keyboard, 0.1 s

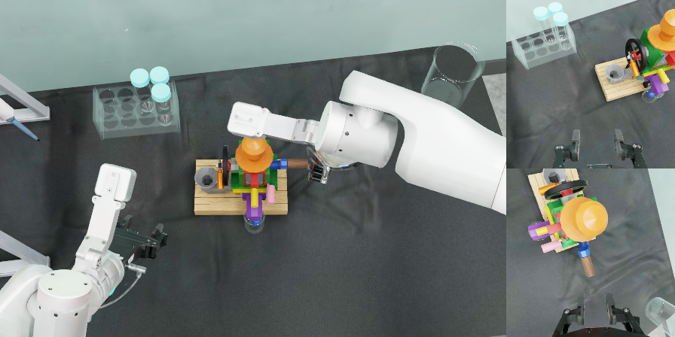R 100 868 446, -8 93 37, 25 -34 91, 27. L -172 910 344, 19 71 68, 96 0 -28, 43. Camera 1083, 0 90 44, 100 0 0

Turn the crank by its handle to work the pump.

R> d9 f2 s3 i1 e3 j2 L> x1
